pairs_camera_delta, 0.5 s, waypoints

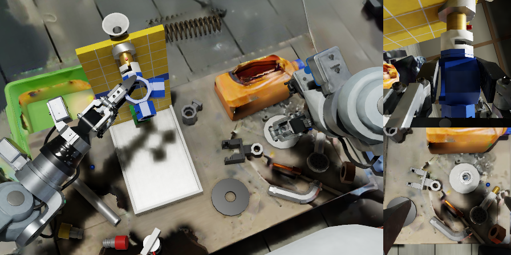R 195 -14 846, -12 5 99, 90 -41 13, 101. L -105 -77 783, 66 -73 17, 9 -15 -98, 38. Camera 984, 0 -38 -92

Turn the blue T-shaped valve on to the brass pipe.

R: position x=+0 y=+0 z=+0 rotation rx=-0.1 ry=+0.0 rz=+0.1 | L: position x=-4 y=-9 z=+1 rotation rx=+0.2 ry=-0.1 rz=+0.0 grip=-38
